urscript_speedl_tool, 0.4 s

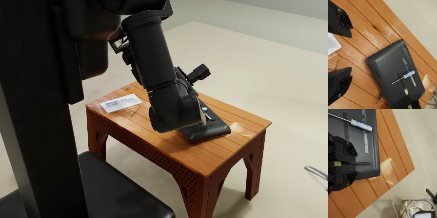R 157 726 1093, 55 80 22, 34 2 -94, 8. L -76 673 1315, 47 88 -2, -7 2 -100, 66. Camera 800, 0 53 85, 100 0 0

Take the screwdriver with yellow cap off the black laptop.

speedl(in_tool([-0.012, 0.081, 0.011, 0.12, 0.02, -0.15]), a=5) # right
rq_move(255) # right
speedl(in_tool([0.083, 0.049, 0.070, 0.06, 0.07, -0.14]), a=5) # left
rq_move(50) # left
